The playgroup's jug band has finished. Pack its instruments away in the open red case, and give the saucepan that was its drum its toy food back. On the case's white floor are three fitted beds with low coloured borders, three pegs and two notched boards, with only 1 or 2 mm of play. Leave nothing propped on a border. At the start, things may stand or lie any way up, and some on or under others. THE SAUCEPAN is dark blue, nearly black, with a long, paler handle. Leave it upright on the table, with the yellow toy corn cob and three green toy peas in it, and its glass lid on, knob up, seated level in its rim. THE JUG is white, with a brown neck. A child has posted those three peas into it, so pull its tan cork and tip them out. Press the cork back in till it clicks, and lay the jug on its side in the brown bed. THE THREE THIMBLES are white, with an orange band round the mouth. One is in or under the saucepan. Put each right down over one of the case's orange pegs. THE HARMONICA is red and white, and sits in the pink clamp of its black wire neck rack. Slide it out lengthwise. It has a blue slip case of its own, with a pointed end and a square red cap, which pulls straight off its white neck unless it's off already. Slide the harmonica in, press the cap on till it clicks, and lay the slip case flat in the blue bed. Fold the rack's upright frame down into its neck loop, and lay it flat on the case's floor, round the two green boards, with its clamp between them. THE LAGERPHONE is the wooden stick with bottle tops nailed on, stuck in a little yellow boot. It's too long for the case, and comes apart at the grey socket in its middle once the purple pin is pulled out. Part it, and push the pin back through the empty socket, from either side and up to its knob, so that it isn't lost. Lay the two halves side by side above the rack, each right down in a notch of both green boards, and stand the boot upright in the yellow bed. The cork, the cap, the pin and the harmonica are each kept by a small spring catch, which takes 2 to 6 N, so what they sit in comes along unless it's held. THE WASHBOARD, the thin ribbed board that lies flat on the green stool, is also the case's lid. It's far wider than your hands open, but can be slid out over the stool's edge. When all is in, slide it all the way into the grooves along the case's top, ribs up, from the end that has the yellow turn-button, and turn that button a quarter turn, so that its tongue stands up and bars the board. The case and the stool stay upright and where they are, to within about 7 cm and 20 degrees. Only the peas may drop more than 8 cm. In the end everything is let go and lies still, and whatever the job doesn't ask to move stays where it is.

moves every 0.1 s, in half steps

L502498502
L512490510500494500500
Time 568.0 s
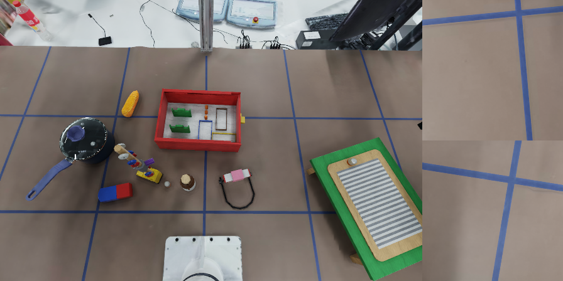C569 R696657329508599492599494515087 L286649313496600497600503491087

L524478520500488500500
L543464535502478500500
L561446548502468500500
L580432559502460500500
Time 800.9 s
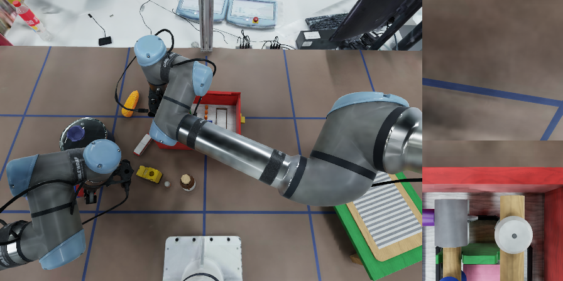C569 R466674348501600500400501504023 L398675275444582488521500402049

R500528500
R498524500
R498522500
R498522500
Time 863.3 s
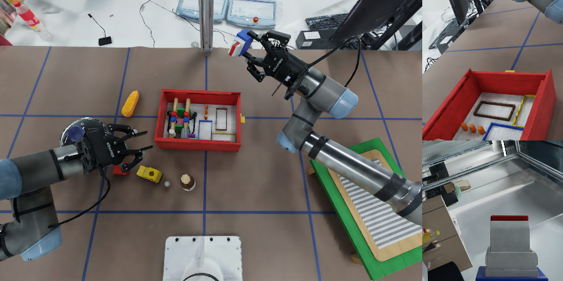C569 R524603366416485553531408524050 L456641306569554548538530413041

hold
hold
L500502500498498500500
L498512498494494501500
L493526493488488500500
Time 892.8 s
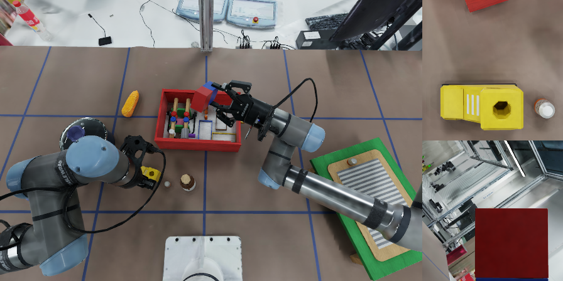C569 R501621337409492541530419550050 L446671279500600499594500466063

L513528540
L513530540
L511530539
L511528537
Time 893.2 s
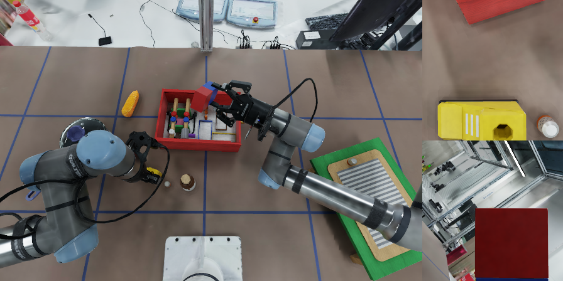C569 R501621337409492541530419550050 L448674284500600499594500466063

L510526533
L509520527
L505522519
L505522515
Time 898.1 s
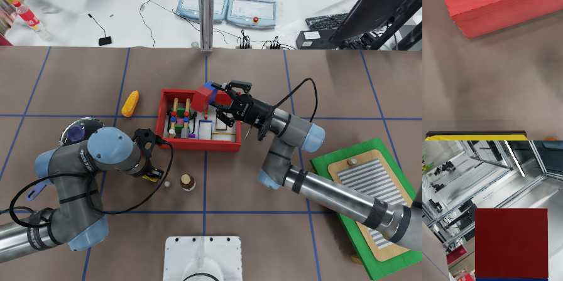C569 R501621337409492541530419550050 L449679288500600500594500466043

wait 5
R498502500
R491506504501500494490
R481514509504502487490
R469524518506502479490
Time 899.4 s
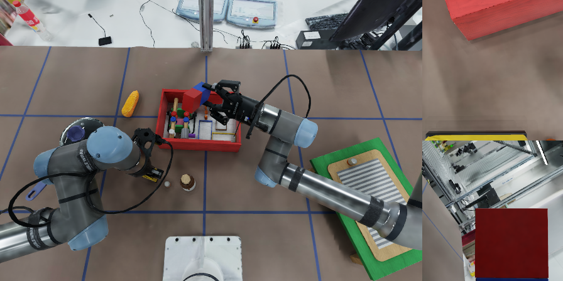C569 R495627341410505542517413546050 L449679288500600500594500466043

R431574549518500440490
R432580551518498432490
R434588552518496428490
R440594551517494422490
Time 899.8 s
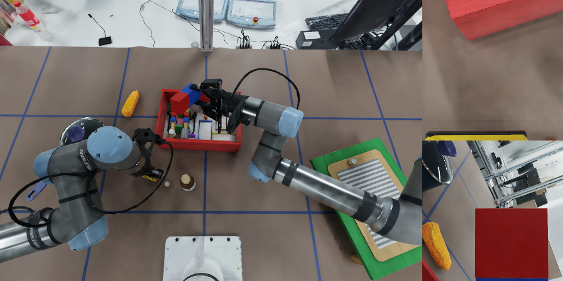C569 R486637346414526543492408539050 L449679288500600500594500466043

R448596550514490420490
R457598546512488417490
R469596540509484415490
R482594534507480415490
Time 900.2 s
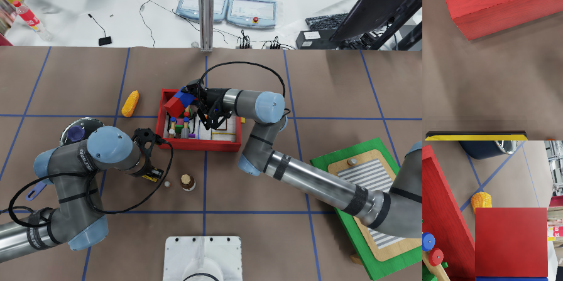C569 R481650352425552542459415533050 L449679288500600500594500466043

R493588528503478416490
R505582519499474417490
R516574511494472420490
R527564501490470423490
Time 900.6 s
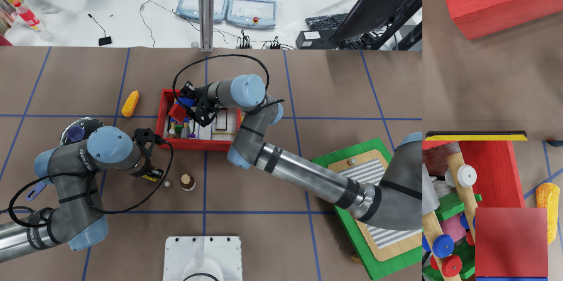C569 R481661355444575535429434527050 L449679288500600500594500466043

R533554494485470426490
R542542486481470430490
R547532477478470435490
R550520471477470439490
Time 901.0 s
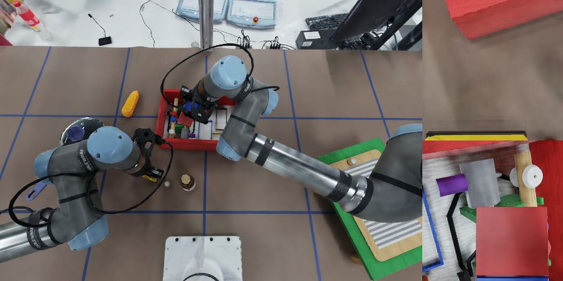C569 R485667353465591524410461520050 L449679288500600500594500466043

R551510467474472446490
R550502463473474452490
R550494461474476456490
R546488461473478462490
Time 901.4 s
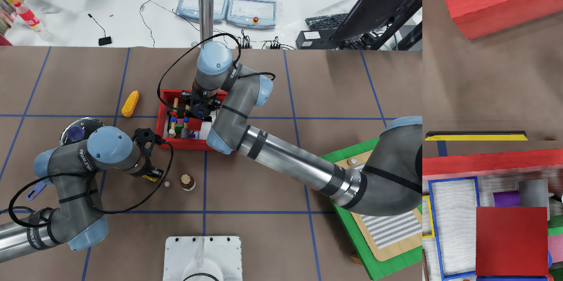C569 R492669349484598511402483513050 L449679288500600500594500466043

R542484462476480468490
R536482465477484474490
R531480468480486479490
R524482475485490482490
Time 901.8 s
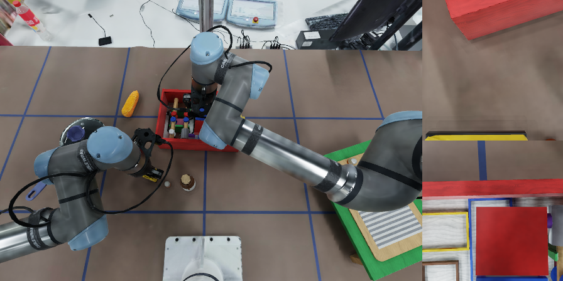C569 R496667344496600500400496506050 L449679288500600500594500466043

R517484483488492488490
R510488488493496493490
R505492495495498497490
R504494497
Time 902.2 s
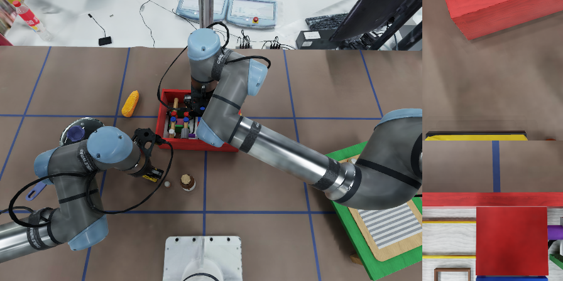C569 R498666343500600496400500504050 L449679288500600500594500466043

R500494500
R500494500
R498494500
R498496500
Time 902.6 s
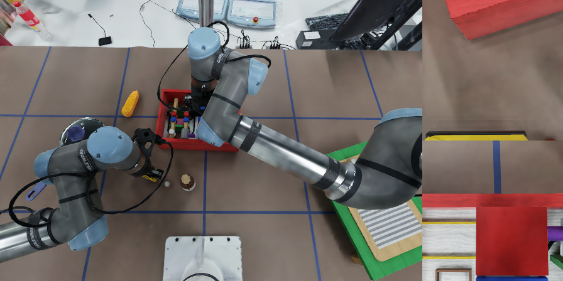C569 R498666342500600496400500504050 L449679288500600500594500466043

hold
hold
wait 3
R500514502501500506490
R500526502502500512490
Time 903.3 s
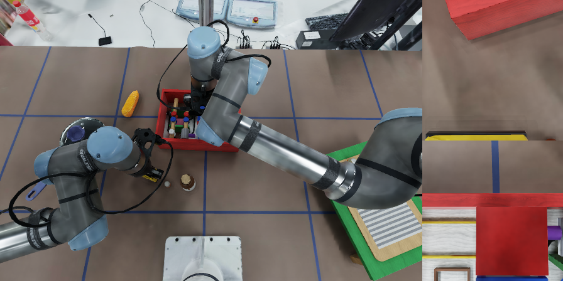C569 R498665343499600496400499504050 L449679288500600500594500466043

R500538502501500518490
R504548501502500520490
R504546499502498520490
R504548499501500516490
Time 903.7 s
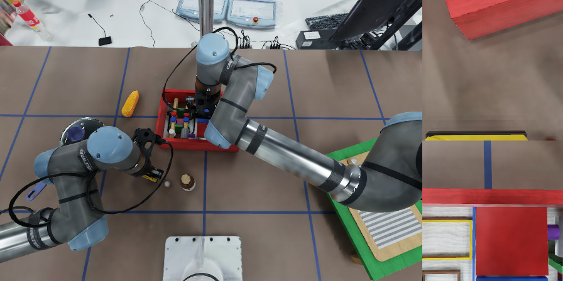C569 R497670343491600497400491504050 L449679288500600500594500466043

R504548499500500512490
R504552499499500508490
R504548497
R503550495
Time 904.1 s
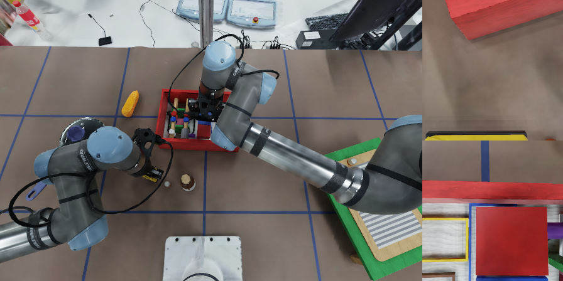C569 R497675344487599498401487504050 L449679288500600500594500466043

R503550493
R503552493
R503546493
R503546495
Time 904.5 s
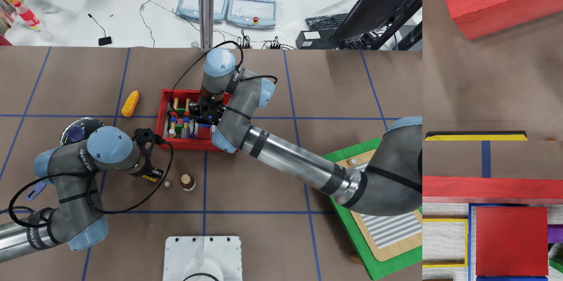C569 R497679343486599497401486503050 L449679288500600500594500466043

R503546495
R503544495
R503544495
R503538495
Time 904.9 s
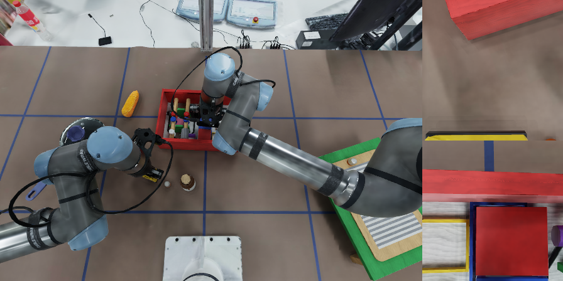C569 R498684343486599497401486504050 L449679288500600500594500466043

R501534496
R501530496
R499524496
R499522496
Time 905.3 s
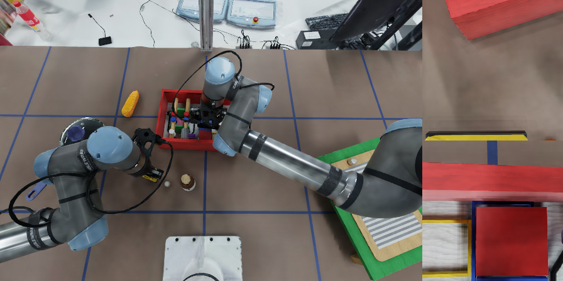C569 R498687343486599497401486504050 L449679288500600500594500466043

R499522494
R499518494
R499514492
R499510492
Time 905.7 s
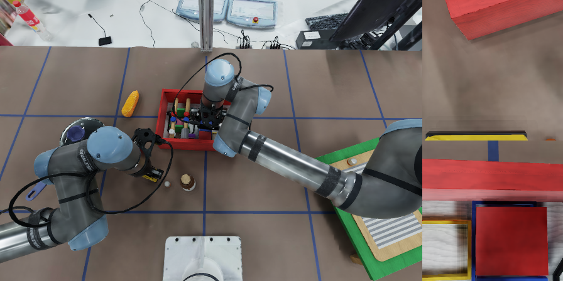C569 R498689343486599497401486504050 L449679288500600500594500466043

R498506490
R500506488
R500508490496500499490
R501510492492498499490
R503514493490498500490
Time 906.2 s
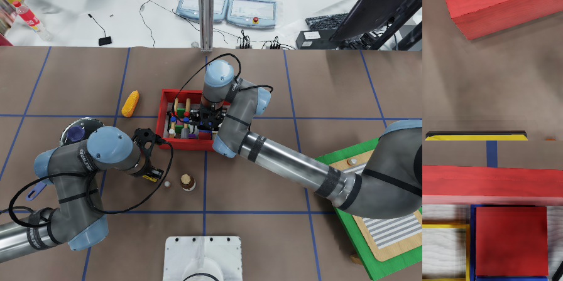C569 R498689343486599497401486504050 L449679288500600500594500466043

R502514498488498500490
R500508502490500500490
R502506502492500499490
R504504501
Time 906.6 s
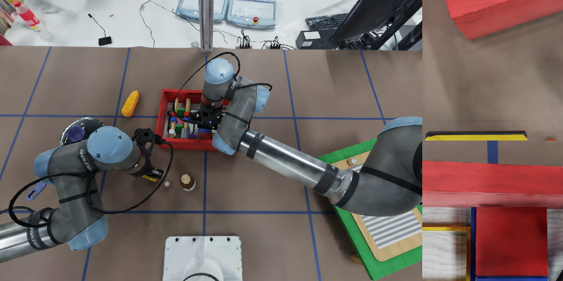C569 R498691342486599492401487504050 L449679288500600500594500466043

R506502501
R508502501
R506504501499500494490
R506504499500500490490
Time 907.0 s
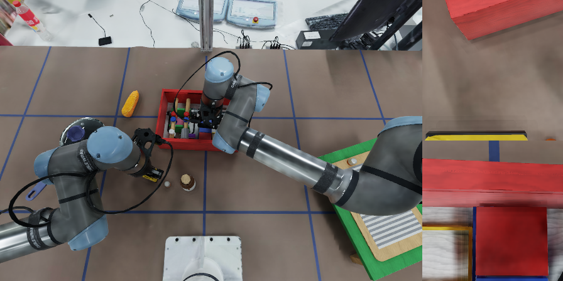C569 R498691342487599491401487504050 L449679288500600500594500466043

R504506499500500486490
R500506500499500484490
R499508496499500484490
R499508496499500484490
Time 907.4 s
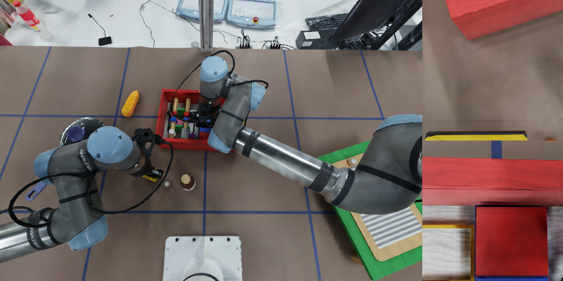C569 R498691343493599491400493504050 L449679288500600500594500466043

R500508498499500484490
R500510498500500486490
R500510498500500488490
R500510498499498492490
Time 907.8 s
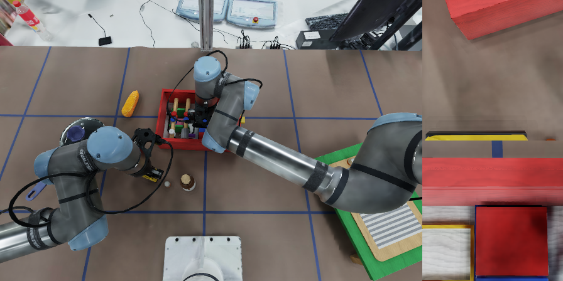C569 R498692343498600491400499504050 L449679288500600500594500466043

R500510498
R500508498
R500508498
R499506496
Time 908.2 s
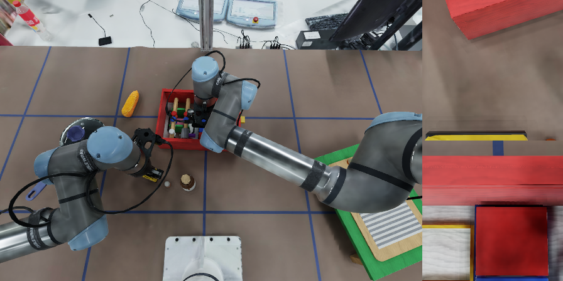C569 R498692343500600490400500504050 L449679288500600500594500466043

R499504496
R499504496
R499502496
R499502496
hold
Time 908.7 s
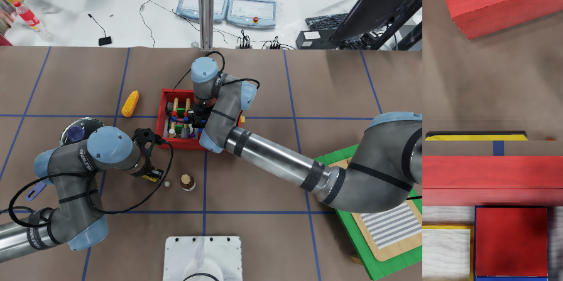C569 R498692343500600490400500503050 L449679288500600500594500466043

hold
R500500498500500500514
R500500498500500500509
R500500498500502500509
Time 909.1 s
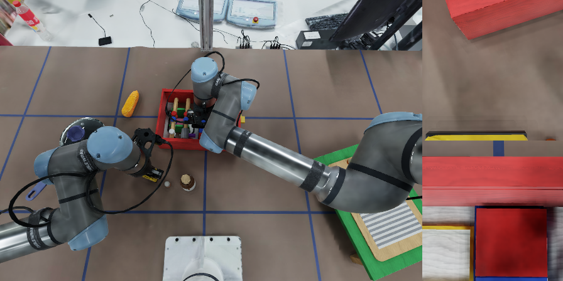C569 R498693343500600490400500503050 L449679288500600500594500466043

R500500498500502500509
R500488500500502500509
R503474504
R503462506
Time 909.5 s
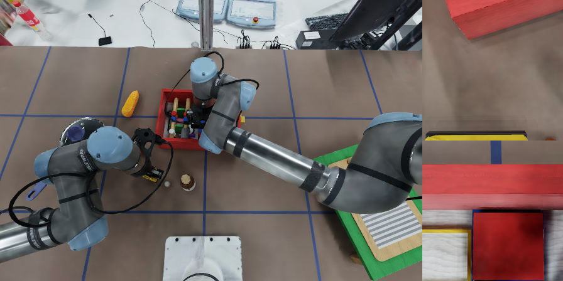C569 R497692342500600490400500504058 L449679288500600500594500466043

R503456508
R506452511
R506452511
R506450511
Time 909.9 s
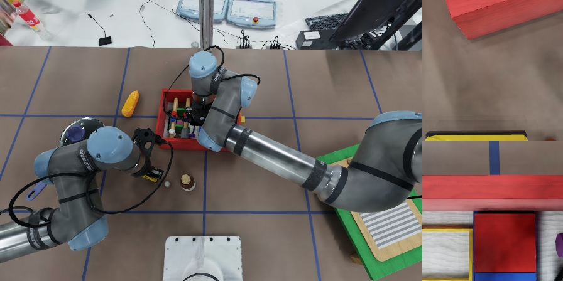C569 R497687342500600490400500504058 L449679288500600500594500466043

R506450511
R506448511
R506448511
R506460509
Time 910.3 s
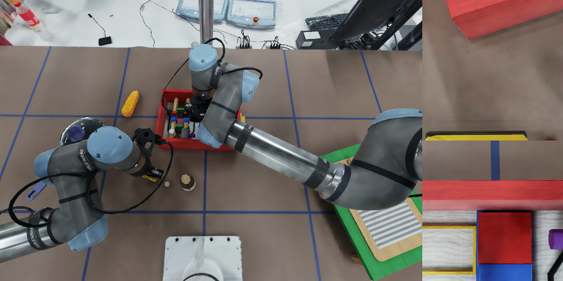C569 R498681343500600490400501504058 L449679288500600500594500466043

R505470507
R503482508
R503488506
R503492506
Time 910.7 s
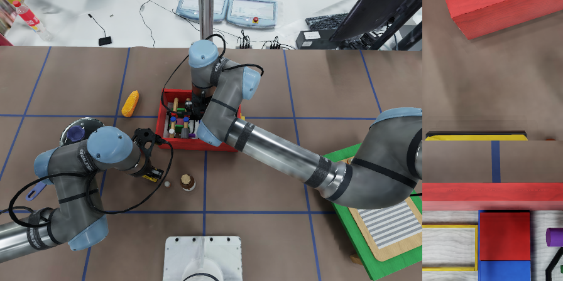C569 R498678343500600490400501504058 L449679288500600500594500466043

R503494506
R503496506
R503498504
hold
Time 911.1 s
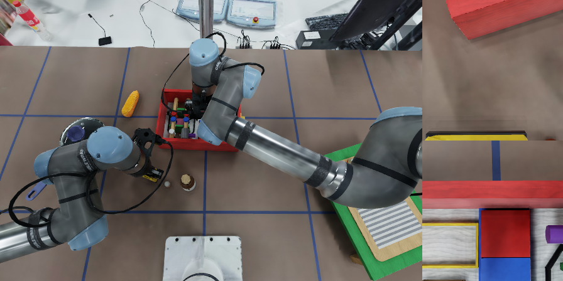C569 R498678344500600490400500504058 L449679288500600500594500466043

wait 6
R525498502500508498500
R584492505501530494500
R662478506502556487500
R730462502505582481500
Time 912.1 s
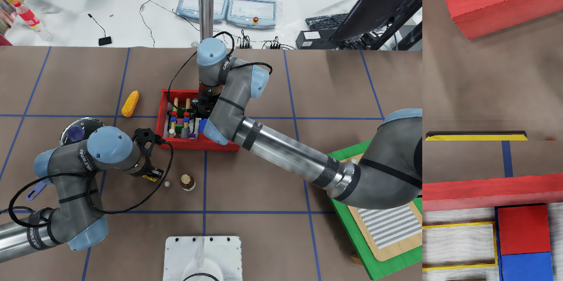C569 R507677344501600491401503515058 L449679288500600500594500466043

R699466499503570483500
R707458487503574483500
R672462484503560485500
R625470486502544489500
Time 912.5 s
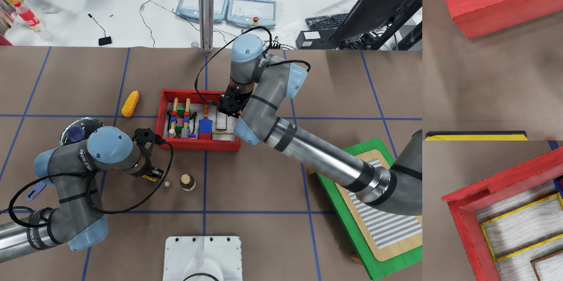C569 R531673343506599491410509543058 L449679288500600500594500466043

R581480490503528493500
R544488494501516496500
R522492498502508498500
R510496500
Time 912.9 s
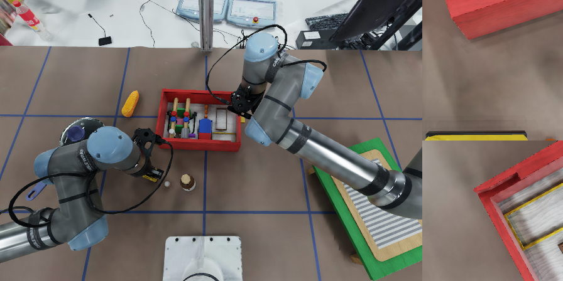C569 R539671342507599491415511551058 L449679288500600500594500466043

R504496501
hold
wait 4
R506502499500502500500
R528502495500510498500
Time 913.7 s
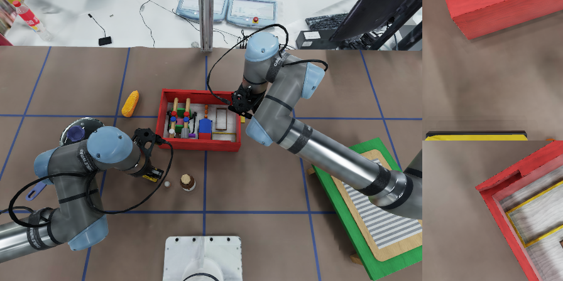C569 R539671342507599491415511552058 L449679288500600500594500466043

R561504489501524496500
R602506480503538493500
R645504468504554489500
R681500456506568487500
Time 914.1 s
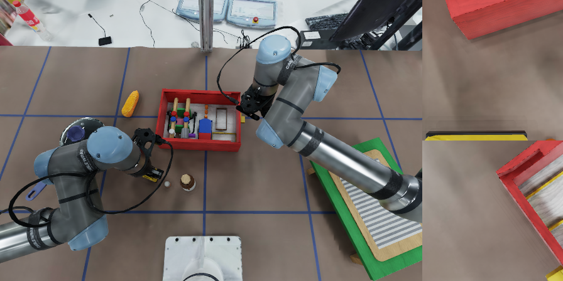C569 R550671341509599491424512563058 L449679288500600500594500466043

R713494442507582484500
R737484425509594482500
R752474410511602480500
R696476424507580484500
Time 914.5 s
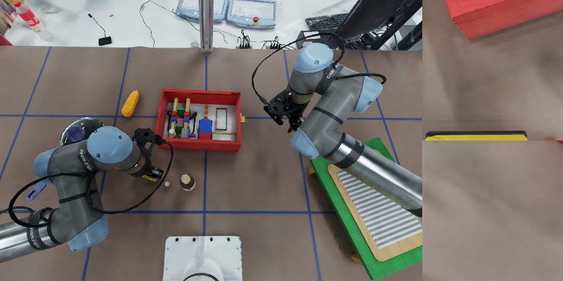C569 R577670333513599491453514587058 L449679288500600500594500466043

R698466414509582484500
R698456402511586482500
R709444386513594481500
R711434371515600479500
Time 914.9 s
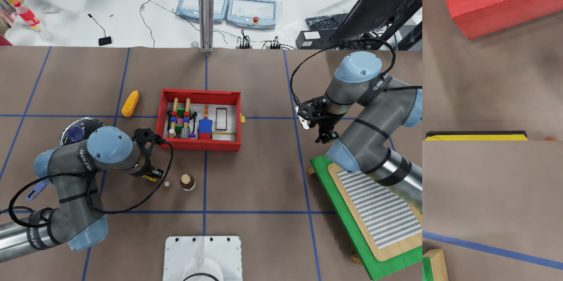C569 R601665322516598490487512598058 L449679288500600500594500466043

R703426364515600479500
R683422364515596481500
R660422370513588481500
R632428383511578484500
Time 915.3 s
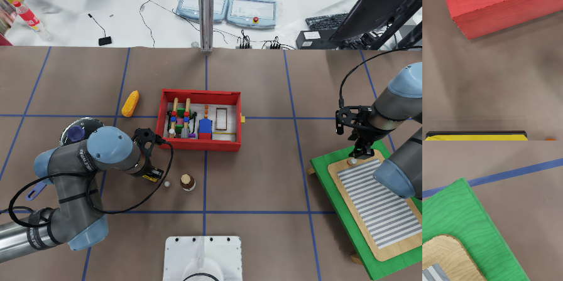C569 R624656306520597488528506596058 L449679288500600500594500466043

R602438403510564486500
R573454428508546490500
R545470453505530495500
R524482473504516497500
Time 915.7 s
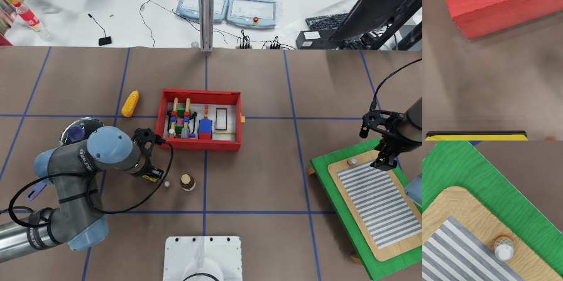C569 R634650297522597487548501588058 L449679288500600500594500466043

R512490486502508498500
R505496493
R501498496
hold
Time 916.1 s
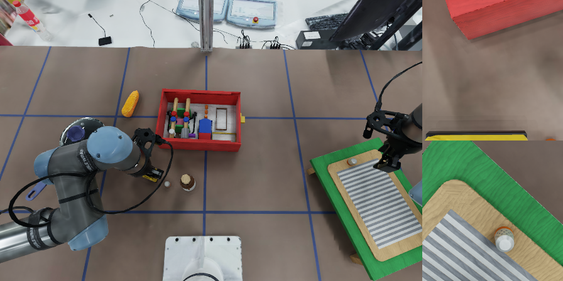C569 R635649295522597487550500587058 L449679288500600500594500466043

hold
hold
hold
R492510503500500500479
R485518509500500500479
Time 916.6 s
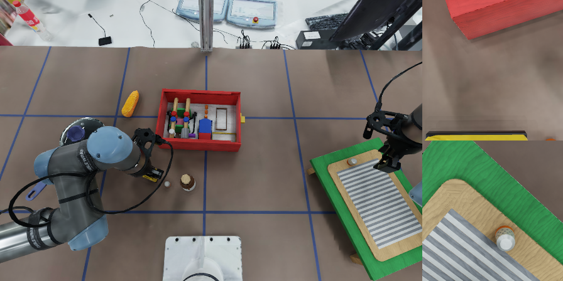C569 R635649295523597487550500586058 L449679288500600500594500466043

R480526512500500500479
R475532517
R473534517500500502488
R473538517
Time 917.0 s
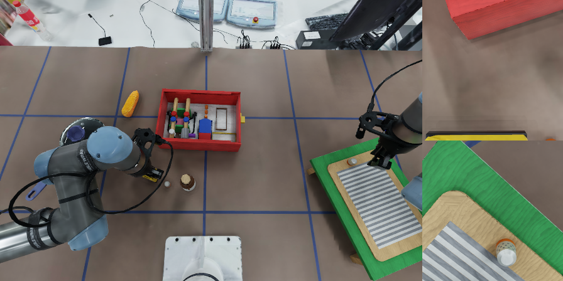C569 R632653297523597487550500586037 L449679288500600500594500466043

R473538517
R473538517
R475536517
R476534514
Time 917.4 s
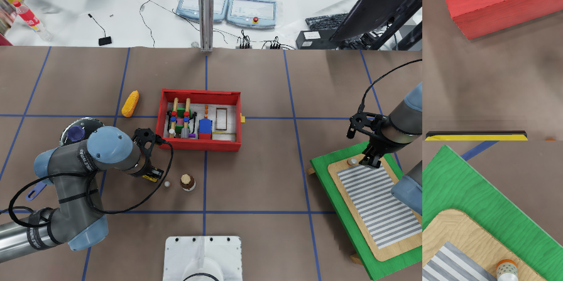C569 R629657298522597487550500586037 L449679288500600500594500466043

R482526511
R489526508
R493526505
R496526503
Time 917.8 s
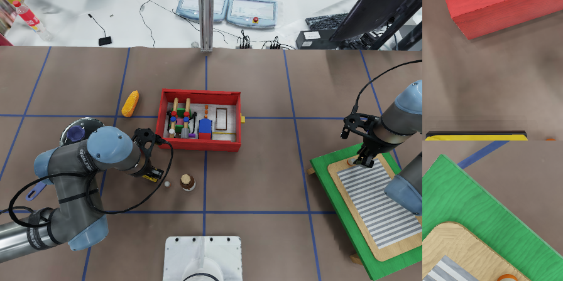C569 R628660299522597487550500586037 L449679288500600500594500466043

R498526502
R500524502
R502522502
R502520502
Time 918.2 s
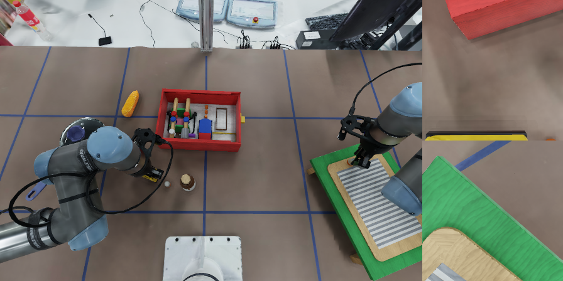C569 R628663299522597487550500586037 L449679288500600500594500466043

R502518500
R502516500
R502516500
R504514499
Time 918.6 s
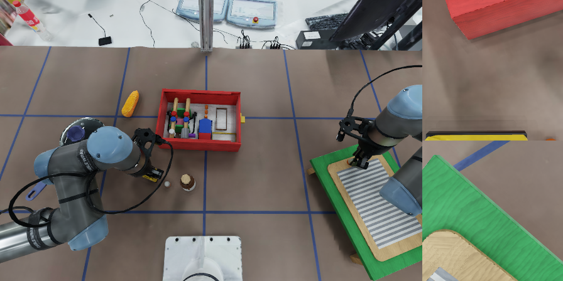C569 R628665299522597487550500586037 L449679288500600500594500466043

R504514499
R504512499
R502510500
R502510500
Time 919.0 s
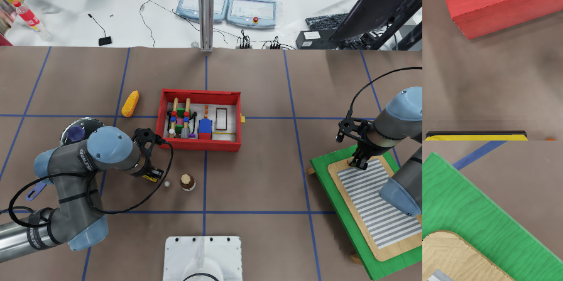C569 R628666299522597487550500586037 L449679288500600500594500466043

R502510500
R502510500
R504510501
R504510501
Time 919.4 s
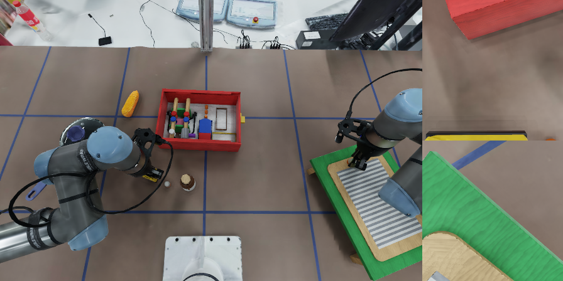C569 R628667299522597487550500586037 L449679288500600500594500466043

R504510501
R502508500
R502508500
R502508500
